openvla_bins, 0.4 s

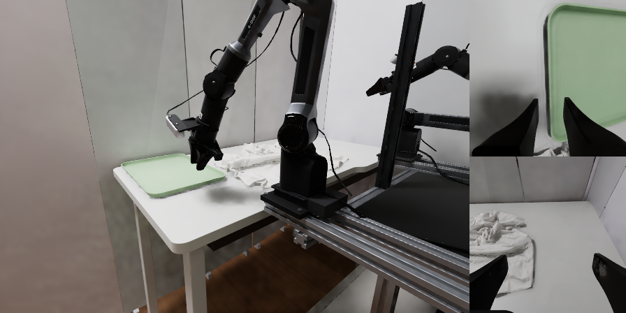R 561 -256 905, -50 28 82, 82 -17 55, 100. L -105 18 646, -30 85 44, -55 -53 64, 27. Camera 279, 0 -96 -27

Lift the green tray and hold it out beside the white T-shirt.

128 128 128 128 128 128 255 125 139 136 128 133 115 67
